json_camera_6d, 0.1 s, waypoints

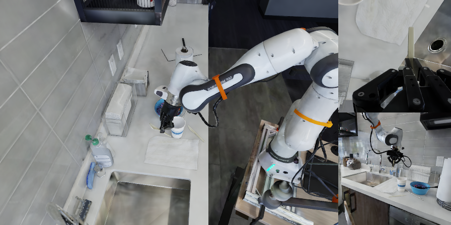R -32 81 948, -30 78 55, 29 63 -73, 10. Camera 1157, 0 -65 -76
{"arm": {"position": [-0.032, 0.081, 0.948], "rotation": [0.909, 0.063, 0.412, 0.285, 0.626, -0.726], "gripper": 0.010}}

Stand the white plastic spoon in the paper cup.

{"arm": {"position": [0.010, 0.041, 0.990], "rotation": [0.813, 0.156, 0.561, 0.331, 0.670, -0.665], "gripper": 0.000}}
